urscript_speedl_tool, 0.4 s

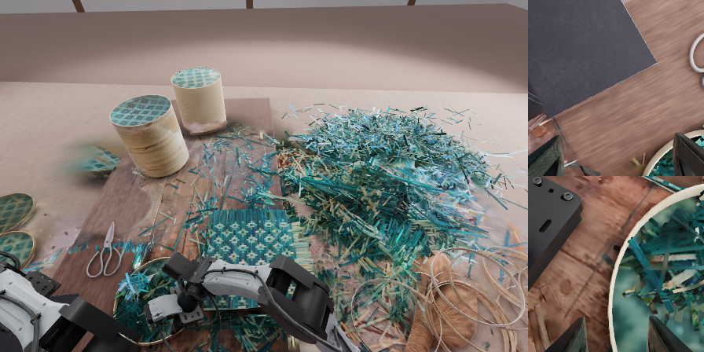R -257 779 198, -54 75 -38, -55 2 83, 38. L -563 654 207, -38 91 16, 39 0 92, 70. Camera 847, 0 71 70, 100 1 0

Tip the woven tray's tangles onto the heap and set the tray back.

speedl(in_tool([0.000, 0.002, 0.001, 0.00, 0.00, 0.00]), a=5) # right
rq_move(156) # right
speedl(in_tool([0.000, 0.000, 0.000, 0.00, 0.00, 0.00]), a=5) # left
rq_move(72) # left
